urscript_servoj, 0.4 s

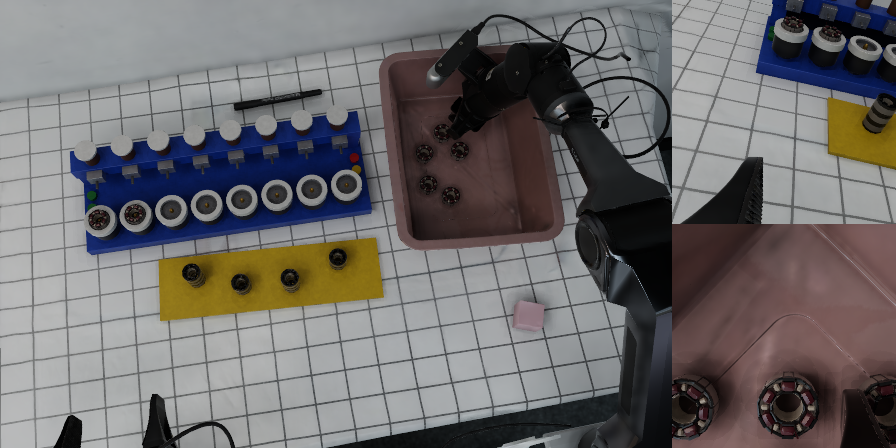R joints 2 135 -109 14 55 -42, 522 -247 26, 24 19 -95, 61 -79 0, 24. L joints -6 0 -1 3 26 -18, 172 288 144, 93 -8 -37, 0 -98 21, 100. Camera 99 40 953, 29 -6 -95, -21 -98 0
servoj([0.0262, 2.3480, -1.8992, 0.2370, 0.9606, -0.7345]) # right
rq_move(193) # right
servoj([-0.1055, -0.0001, -0.0142, 0.0575, 0.4621, -0.3143]) # left
rq_move(0) # left

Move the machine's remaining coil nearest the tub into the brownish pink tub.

servoj([0.0262, 2.3362, -1.9163, 0.2321, 0.9891, -0.7258]) # right
rq_move(155) # right
